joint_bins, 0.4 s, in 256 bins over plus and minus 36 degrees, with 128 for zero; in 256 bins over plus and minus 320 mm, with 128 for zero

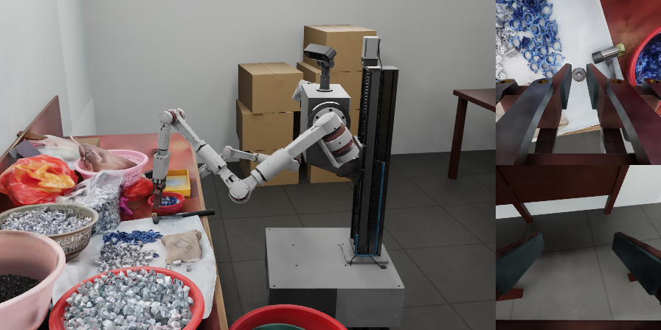R joints 112 -78 -87 -78 16 50 -7, 723 -396 -192, 78 1 -63, 0 -100 -1, 77. L joints -146 -73 117 -86 -35 121 -24, 695 428 100, 15 3 -99, -7 -100 -4, 18. Torso joints 344. Base. Head 32 38. Camera 371 2164 880, 0 -94 -34, -100 0 0

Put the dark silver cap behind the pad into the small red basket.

128 128 128 128 128 128 128 253 141 108 172 85 106 112 117 11 128 128 128 127 128 128
